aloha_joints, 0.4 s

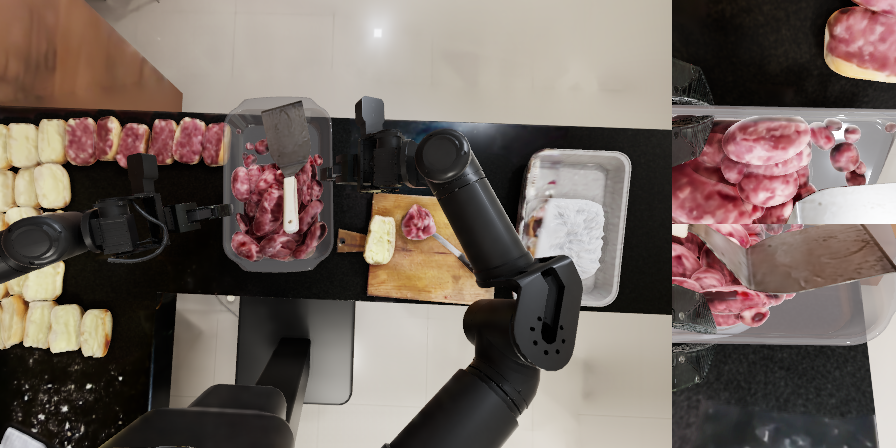R joints -77 -47 79 -74 -144 62 -39, 490 -155 91, 8 43 -90, 7 -90 -43, 7. L joints -82 62 -98 -121 149 15 46, 402 89 85, 24 -41 -88, 6 -90 44, 7. Camera 336 -182 803, 5 1 -100, 4 -100 0
[-1.435, 1.088, -1.714, -2.117, 2.593, 0.269, 0.808, 0.08, -1.342, -0.826, 1.381, -1.298, -2.511, 1.088, -0.674, 0.07]

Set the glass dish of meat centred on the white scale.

[-1.424, 1.084, -1.720, -2.120, 2.578, 0.263, 0.797, 0.00, -1.331, -0.829, 1.383, -1.290, -2.508, 1.084, -0.665, 0.00]
